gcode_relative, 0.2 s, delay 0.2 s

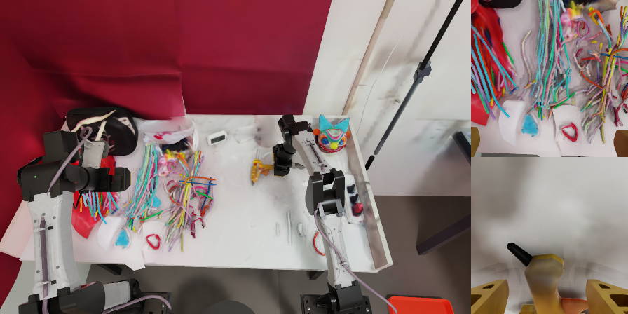R 505 -156 22, 3 26 -97, -100 0 -3, 54. L 276 355 309, 49 -1 -87, 1 -100 2, 94. Camera -107 -26 981, 56 3 -83, 2 -100 -2

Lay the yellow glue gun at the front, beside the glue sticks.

T1 G91 G1 X0.0 Y0.0 Z0.0 A0.0 B0.0 C0.0 S54.9
